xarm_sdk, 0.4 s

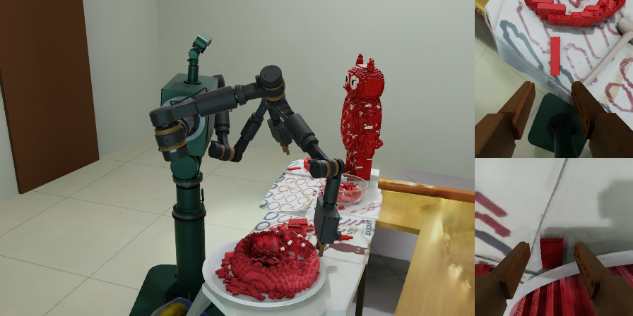R 501 -509 32, -12 -1 -99, 7 -100 1, 36. L 411 233 96, 30 13 -94, 37 -93 -1, 28. Base. Camera 340 -1841 816, -7 94 -34, 100 7 0
right.set_servo_cartesian([501.2, -508.9, 32.0, 179.7, 7.0, 3.9])
right.set_gripper_position(420)
left.set_servo_cartesian([411.1, 233.5, 95.6, -179.5, -19.4, 21.7])
left.set_gripper_position(335)
base.move(0.0, 0.0, 0.0)

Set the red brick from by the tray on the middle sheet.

right.set_servo_cartesian([501.1, -509.0, 29.1, 179.7, 6.8, 4.1])
right.set_gripper_position(417)
left.set_servo_cartesian([411.0, 233.6, 95.4, -179.5, -19.4, 21.8])
base.move(-0.2, 0.0, 0.0)
